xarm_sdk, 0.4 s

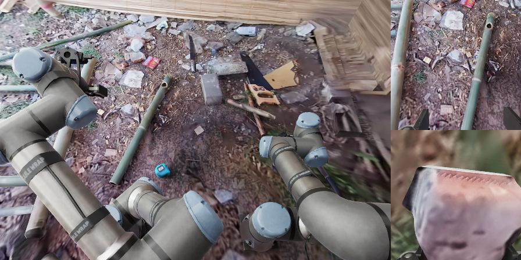R 261 -479 95, -12 -13 -98, 84 -54 -3, 79. L 376 335 469, 51 1 -86, -4 -100 -3, 87. Camera -196 -3 1070, 57 -3 -82, -3 -100 1
right.set_servo_cartesian([261.2, -478.9, 94.9, -178.1, 10.1, 57.4])
right.set_gripper_position(770)
left.set_servo_cartesian([375.7, 335.2, 469.4, -177.8, -30.7, -3.2])
left.set_gripper_position(845)

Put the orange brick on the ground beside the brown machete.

right.set_servo_cartesian([255.9, -479.8, 92.7, -177.9, 10.3, 57.4])
right.set_gripper_position(376)
